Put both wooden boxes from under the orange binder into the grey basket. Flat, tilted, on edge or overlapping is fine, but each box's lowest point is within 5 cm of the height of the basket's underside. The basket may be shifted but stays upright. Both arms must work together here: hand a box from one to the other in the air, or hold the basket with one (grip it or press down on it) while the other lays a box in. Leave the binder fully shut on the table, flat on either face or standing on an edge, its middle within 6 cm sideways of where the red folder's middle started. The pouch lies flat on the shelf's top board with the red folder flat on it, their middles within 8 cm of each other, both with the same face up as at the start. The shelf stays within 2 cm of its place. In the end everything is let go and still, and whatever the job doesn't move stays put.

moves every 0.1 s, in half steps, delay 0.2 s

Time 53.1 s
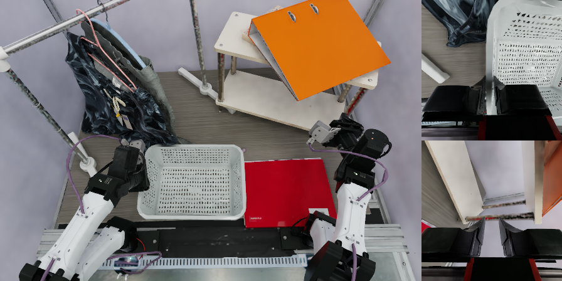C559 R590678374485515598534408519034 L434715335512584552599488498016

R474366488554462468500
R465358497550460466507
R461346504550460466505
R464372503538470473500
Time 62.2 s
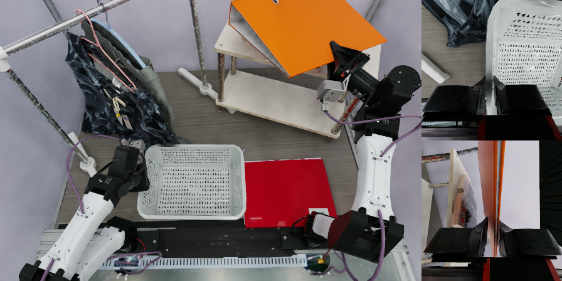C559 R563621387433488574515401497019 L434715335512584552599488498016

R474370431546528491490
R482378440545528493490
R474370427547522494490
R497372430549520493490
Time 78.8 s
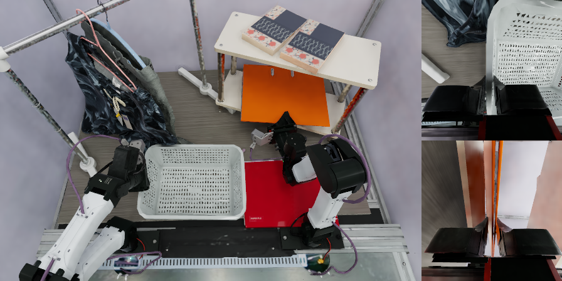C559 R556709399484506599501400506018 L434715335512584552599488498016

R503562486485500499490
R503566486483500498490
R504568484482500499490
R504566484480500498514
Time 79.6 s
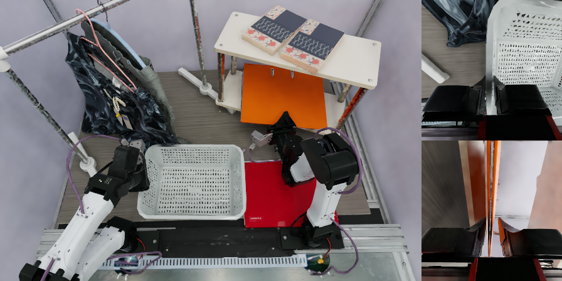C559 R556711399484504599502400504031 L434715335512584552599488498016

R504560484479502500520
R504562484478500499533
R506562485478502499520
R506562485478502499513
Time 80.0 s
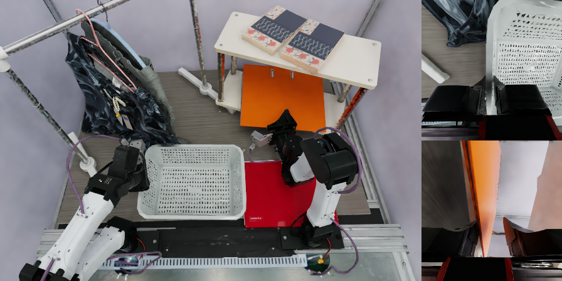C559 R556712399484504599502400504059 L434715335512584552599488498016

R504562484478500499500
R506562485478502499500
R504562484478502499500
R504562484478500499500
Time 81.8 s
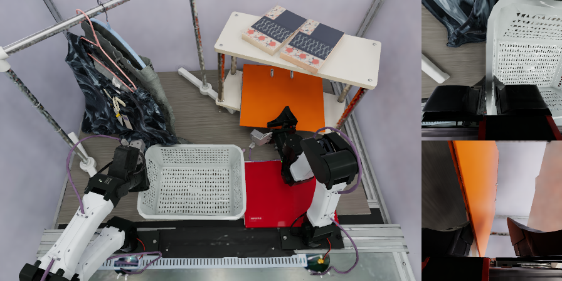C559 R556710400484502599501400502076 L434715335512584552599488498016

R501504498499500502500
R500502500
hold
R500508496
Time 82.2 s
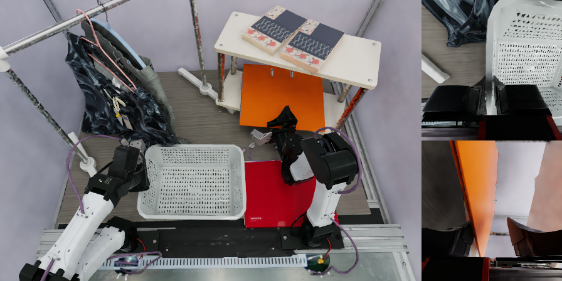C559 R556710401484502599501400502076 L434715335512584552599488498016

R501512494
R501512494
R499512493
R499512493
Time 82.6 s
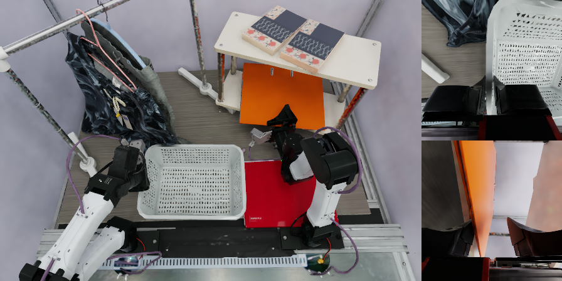C559 R555709401484501599501400501076 L434715335512584552599488498016

R499512493
R501512494
R501512494
R501512494
R499514493
R499514493
R501514494
R502514492
R501520494495500502481
R501526494493500501481
R501532494491500500466
R501536494490502501479
R501542494488502501466
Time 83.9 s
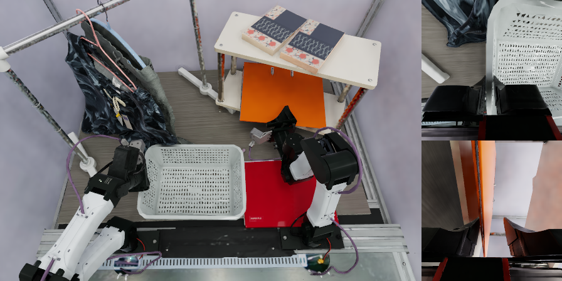C559 R555708401484500599501400500055 L434715335512584552599488498016

R501548494488502501480
R501552494487502500466
R501556494486502501479
R501544494488502501483
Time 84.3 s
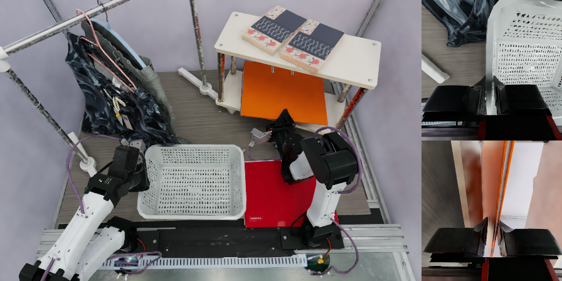C559 R555710401484501599500400501019 L434715335512584552599488498016

R501540494490502501483
R507544488488502501483
R510548482486502501490
R511550479484502500490
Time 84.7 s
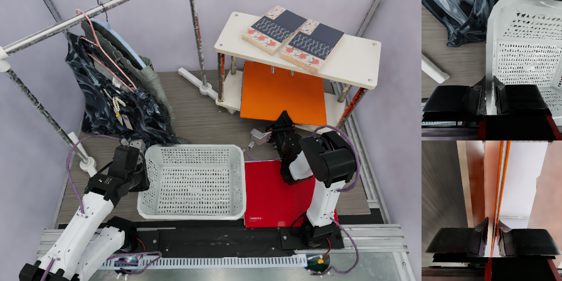C559 R556711401484503599501400503017 L434715335512584552599488498016

R513554475484502500490
R514558471481502501490
R515562467479500500490
R516564466478500502490
R515564467478500502490
R513562468479502500490
R512560470479502500514
R512560470479502500500
R512560470478502502517
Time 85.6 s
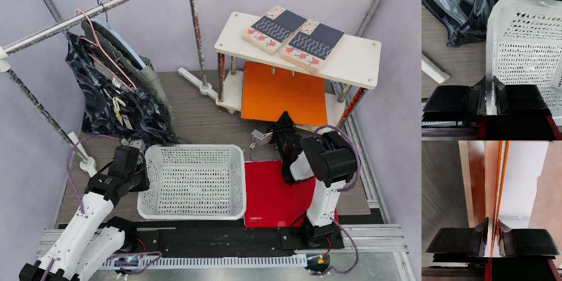C559 R556712401484503599501400503017 L434715335512584552599488498016

R511558472478502502505
R510556473478502502520
R510556473478502502518
R510558473478502502530
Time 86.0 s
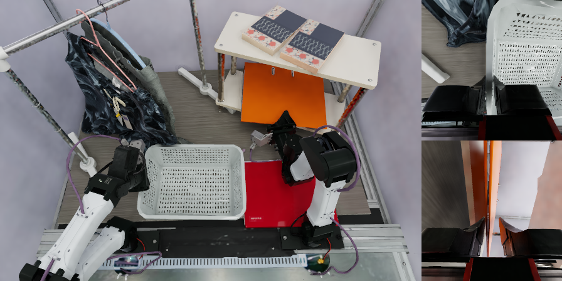C559 R556712401484504599501400504037 L434715335512584552599488498016

R510558473477502501518
R510558473477502501512
R510558473477502501500
R510558473477502501500
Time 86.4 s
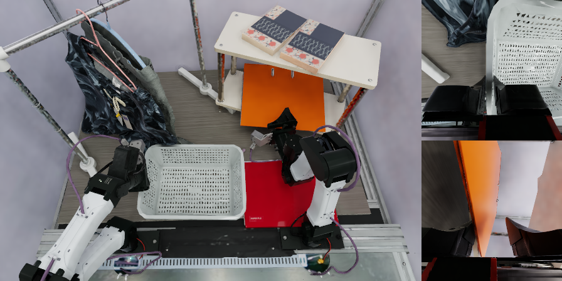C559 R556712401484504599501400504069 L434715335512584552599488498016

R510560473477502501500
R509558475477502501500
R509554480478502502500
R509554480478502502500
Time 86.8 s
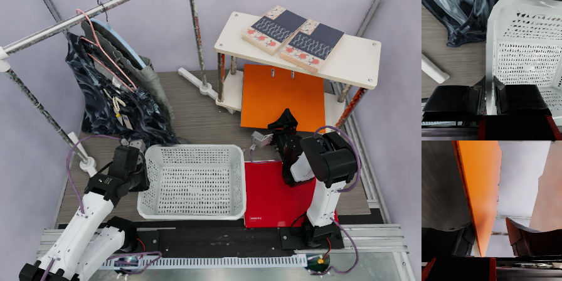C559 R557713400484504599501400505070 L434715335512584552599488498016

R509554480479502500500
R509554480479502500500
R509554480479502500500
R508554481479502500500
R508554481479502500500
R508554481479502500500
R508554481479502500500
R508554481479502500500
R507550483479502500500
R505544487481502501500
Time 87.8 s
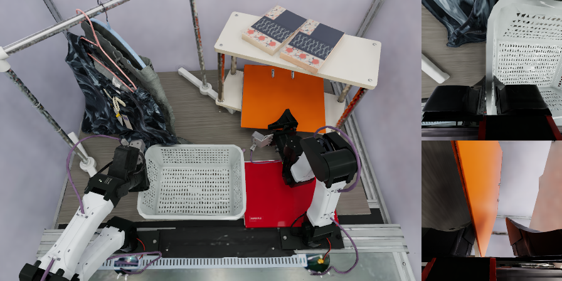C559 R557713399484505599501400506070 L434715335512584552599488498016

R502536492486500501500
R501532494488500501500
R501532494487500500500
R501532494487500500500
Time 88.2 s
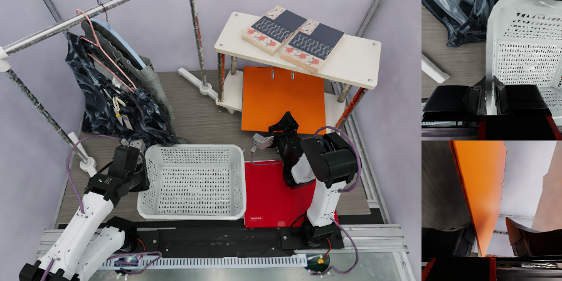C559 R557715398485508599501400508070 L434715335512584552599488498016

R501532494487500500500
R501532494487500500500
R501532494487500500500
R501530494487500500500
R500528496489500499500
R500522496491500500500
R499514497
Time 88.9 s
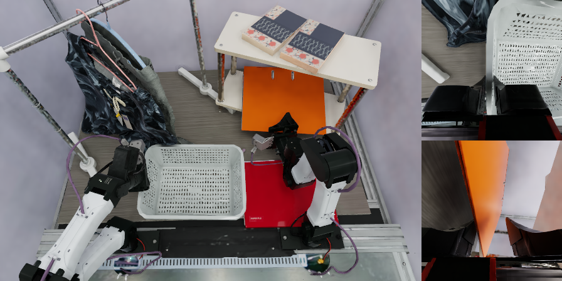C559 R558717397485510598501401510070 L434715335512584552599488498016

R499514497
R501514498
R498512499
R500512500
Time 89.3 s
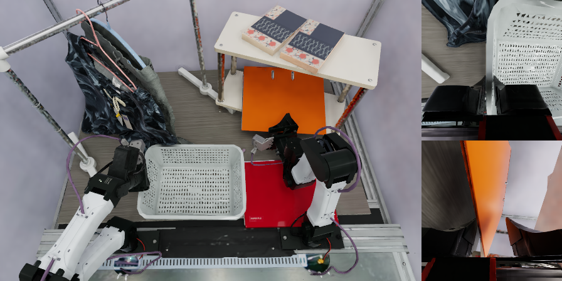C559 R558718397485511598502401512070 L434715335512584552599488498016

R500512500
R498512499
R498512499
R500512500
R500512500
R500512500
R498512499
R500512500
R500510500
R498510499
R500510500
R500508500
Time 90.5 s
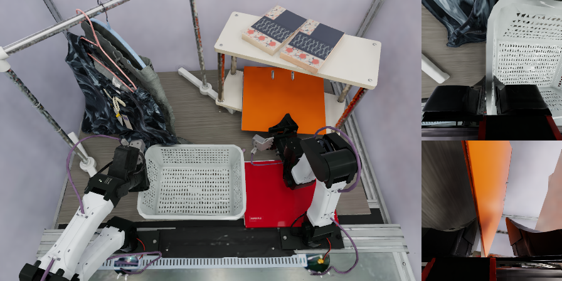C559 R558718397485512598502401512070 L434715335512584552599488498016

R500508500
R501508469493500496500
R501506439487500495500
R503504427485500494500
R501498423484500496506
R496504420481500497506
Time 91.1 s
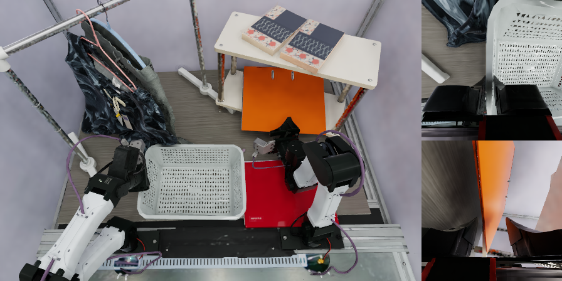C559 R559718392486515598501401515070 L434715335512584552599488498016

R493516430477502508505
R490520447476504519500
R488522468476508532500
R486528476471510541500
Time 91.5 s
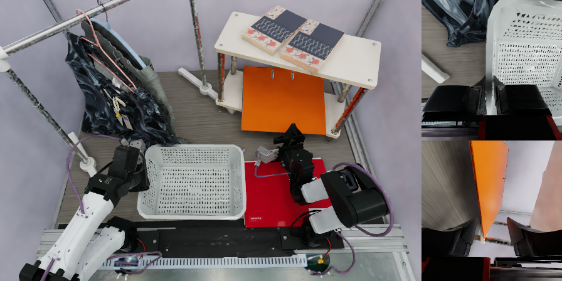C559 R559712381485515598504401516075 L434715335512584552599488498016

R482522479474512547500
R482510483479514552500
R481494492486514556500
R481480501489514558500
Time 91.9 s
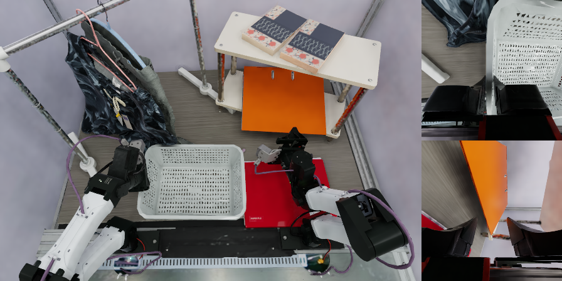C559 R557712376485519597523405522075 L434715335512584552599488498016

R483468507494516561500
R479462509497516560500
R480458512499514561500
R482454513500514559500
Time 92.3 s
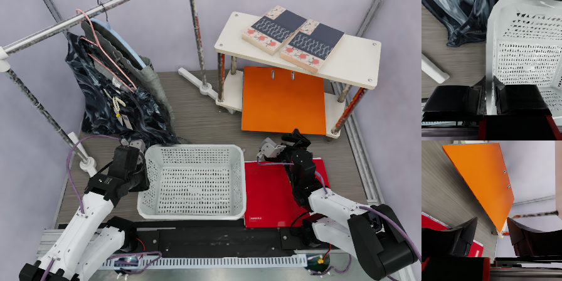C559 R556708375487518597550416522075 L434715335512584552599488498016

R484450516502514560500
R484446516502516560500
R486446517502516560500
R486446517503516561500
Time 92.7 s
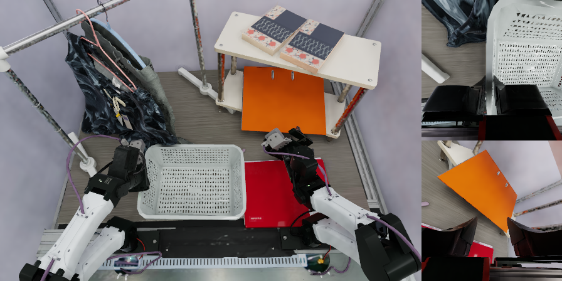C559 R555702376490514598572433517075 L434715335512584552599488498016

R487444516503514561505
R487444516504514559505
R489440517506514560500
R490438518506514560500
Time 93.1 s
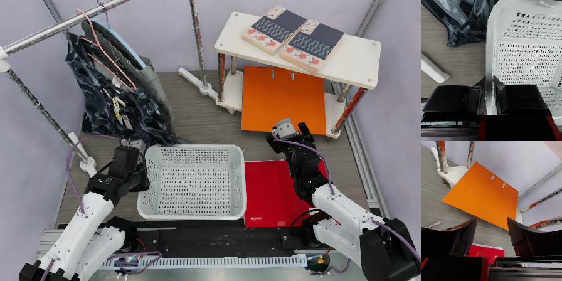C559 R554695378494510599589456510078 L434715335512584552599488498016

R492440519506514560500
R495440518506514560500
R498440517506516560500
R499440518506516560500
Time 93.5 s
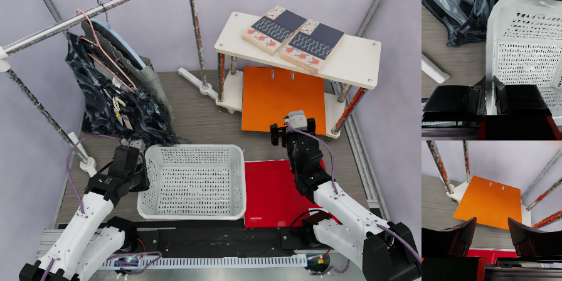C559 R553687379498505600598483503080 L434715335512584552599488498016

R499438518508516561500
R501438519508516561500
R504440518506516560500
R504442518506516560500
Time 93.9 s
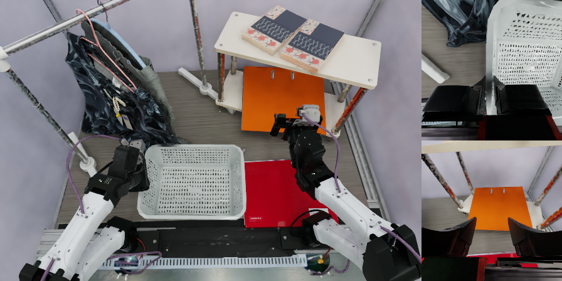C559 R553679381504502600599512496080 L434715335512584552599488498016

R504444518506514560500
R504448518507514558500
R506450519507514558500
R506452519505514557500
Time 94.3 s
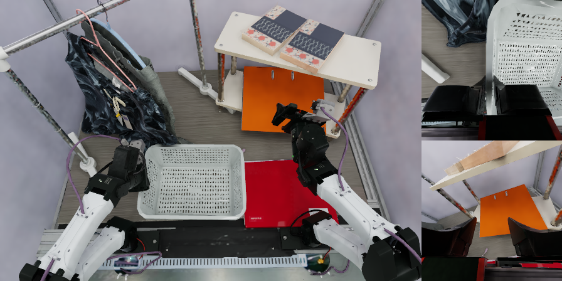C559 R555670382511499599590543490080 L434715335512584552599488498016

R506452519505514557500
R506454519505514557500
R506456519505514557500
R507458520505514557500
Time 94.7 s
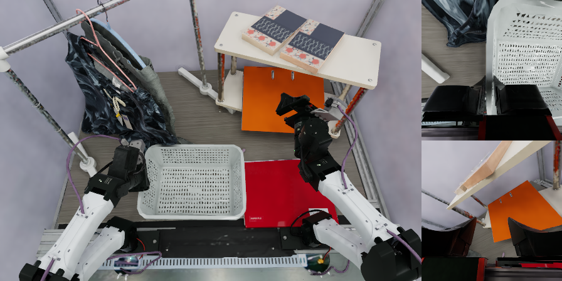C559 R556664383516499599576564488080 L434715335512584552599488498016

R509458521507516558505
R509458521507516558505
R509460521507516558500
R509462521507514558500
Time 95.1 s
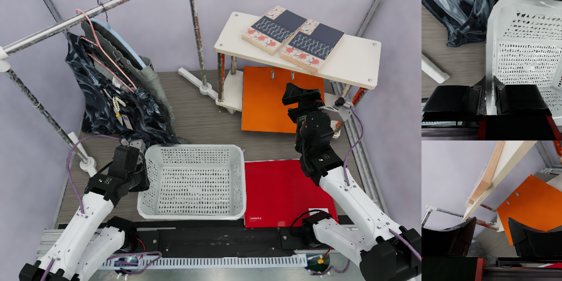C559 R558657385523500597553584488083 L434715335512584552599488498016

R511464522508514557500
R513466523508514557500
R514468524508516557500
R514468524508516557500
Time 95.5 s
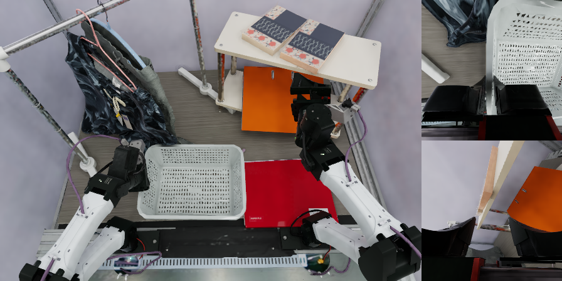C559 R560652387528502596527596491084 L434715335512584552599488498016

R510478519503512540500
R508490515500508525500
R503498511497504510500
R501502510496504503500
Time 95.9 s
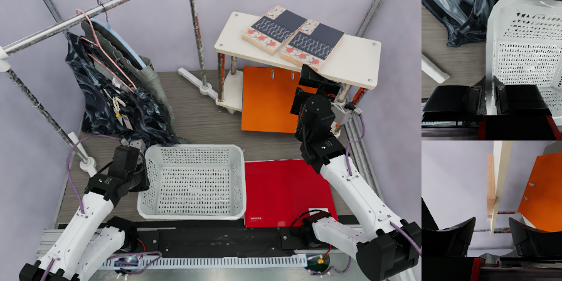C559 R562648388533504594501600495084 L434715335512584552599488498016

R500500509
R499500511495502497500
R499500511495502497500
R499500511496502495500
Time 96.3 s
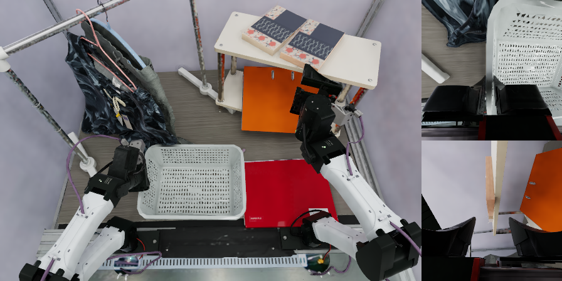C559 R563648388534505594497600496084 L434715335512584552599488498016

R499498511496502495500
R499498511496502495500
R499498511496502495500
R497498510496502495500
R497498510496502495500
R509500539496502495500
R520502568496502495500
R519500570496500495500
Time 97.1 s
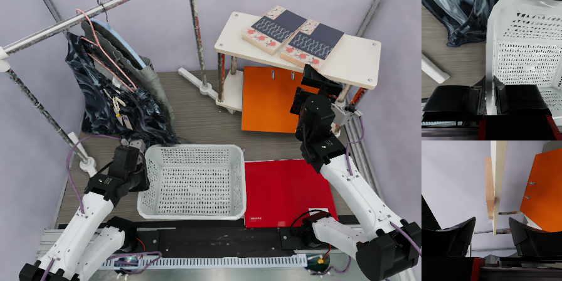C559 R563648389534506594496600495084 L434715335512584552599488498016

R513492577
R505480578504490497500
R500470568507490499500
R497502551505492498500
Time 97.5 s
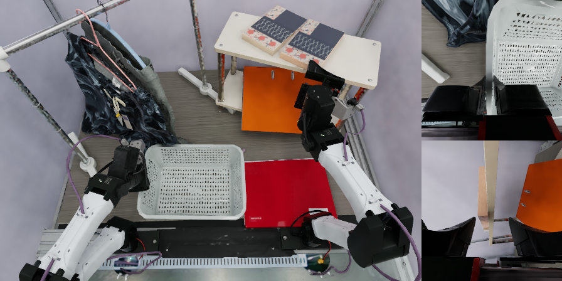C559 R569652397539510592497600491084 L434715335512584552599488498016

R488532530505492496500
R484556521505492496500
R486590517500492496500
R486574517498494495500
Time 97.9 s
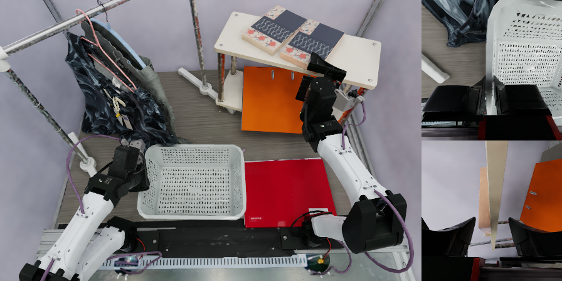C559 R571652403538507592495600494084 L434715335512584552599488498016

R487558516494494494500
R480560498484494491500
R476560480481496492500
R470562463480496491500
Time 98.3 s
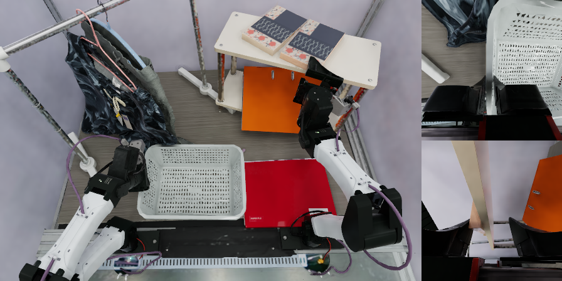C559 R571655403537500593494600502085 L434715335512584552599488498016

R463562450478496490500
R464562449478496490500
R470562450476498489500
R479562468476500489500
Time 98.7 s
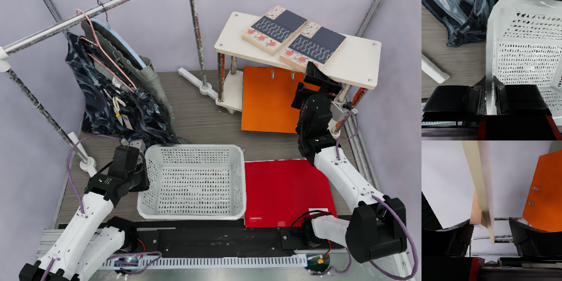C559 R567655397535499594493600504086 L434715335512584552599488498016

R486560488476502489500
R491538504479502489483
R494512511482500490483
R493488512486500492470
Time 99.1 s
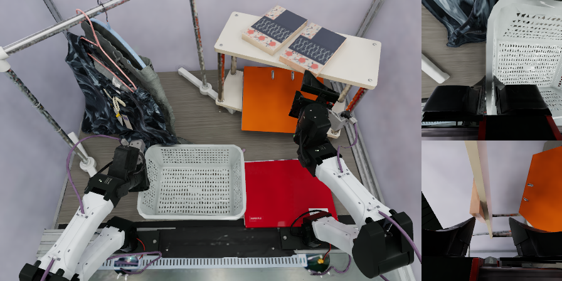C559 R565657391535502594494600500083 L434715335512584552599488498016

R492462514490500493481
R493444517494498494469
R493446517492498493482
R495454518490500493470
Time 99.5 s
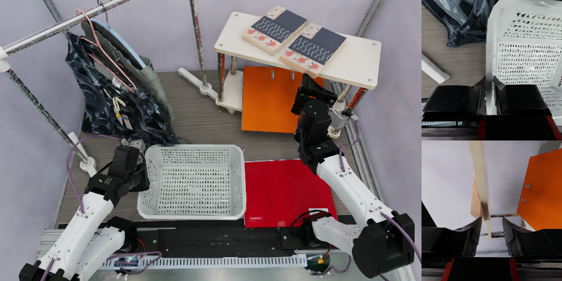C559 R565654392535504593495600497049 L434715335512584552599488498016

R492458519489498492481
R493478517489498492470
R494496515488498493483
R493510512488498493491
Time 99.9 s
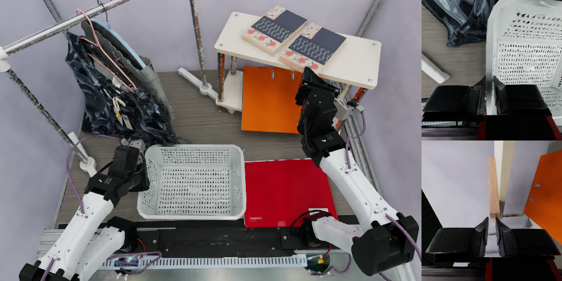C559 R565645392535503593495600499013 L434715335512584552599488498016

R492510514489498492500
R492504514492498493500
R492500514494498494500
R492498511494498494500
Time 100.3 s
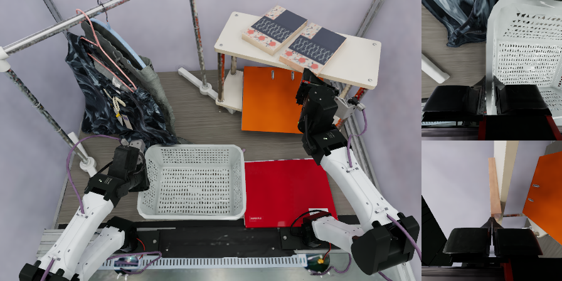C559 R565645393536506593495600496000 L434715335512584552599488498016

R492496511496498495500
R492496511496498495500
R493496512496498495500
R493496512496498495500
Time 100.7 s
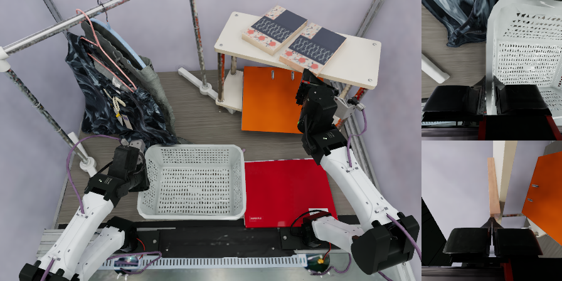C559 R565646393536506593496600495000 L434715335512584552599488498016

R493496512496498495500
R492496511496498495500
R492494511496498495500
R493496510496498495500
R495498509496498495500
R495498509496498495500
R495498509497498496500
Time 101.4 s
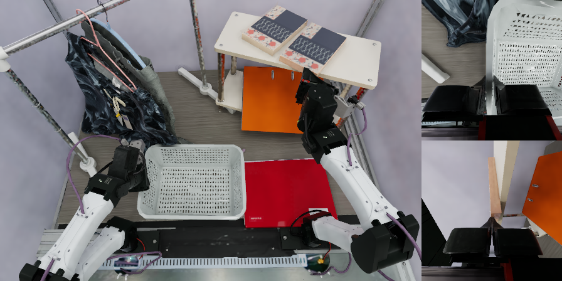C559 R565645393536506593496600495000 L434715335512584552599488498016

R493498508497498496500
R493498508
R493498508
R493498508
R493498508
R493498508
R497500505
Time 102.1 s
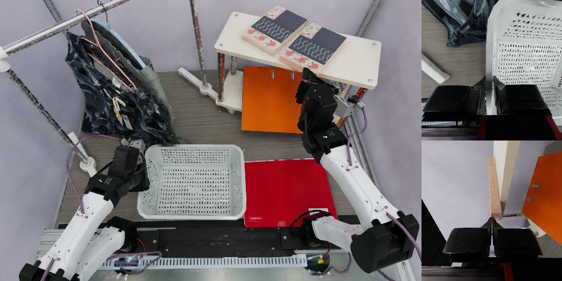C559 R565645393536507593496600494000 L434715335512584552599488498016

hold
hold
hold
R505510491497498496530
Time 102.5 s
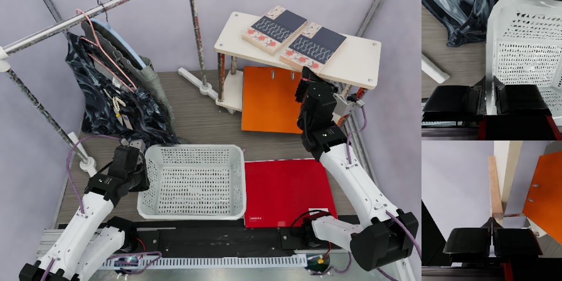C559 R565645394535507593496600494000 L434715335512584552599488498016

R511518483497498496530
R510518482499498497540
R509518484499500497540
R501524489496498498540
R500526496496498498537
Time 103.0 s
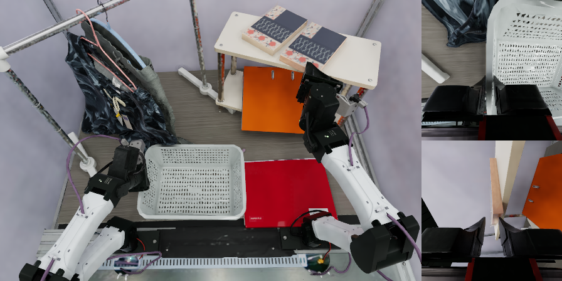C559 R566644393536506593497600495041 L434715335512584552599488498016

R499526497496498498519
R499526497496500498510
R500526496
R500526496
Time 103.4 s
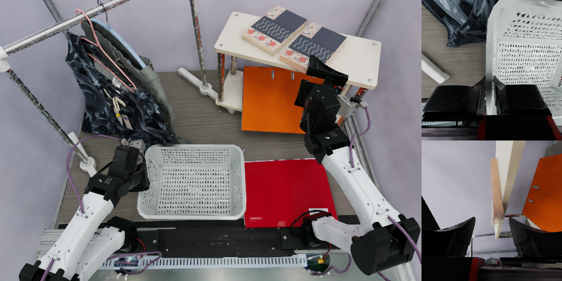C559 R566644392535506593497600495086 L434715335512584552599488498016

R502526496
R512528525494500499500
R523530554490500501500
R523528558490500501500
R523514571492496502500
R515490572497494505500
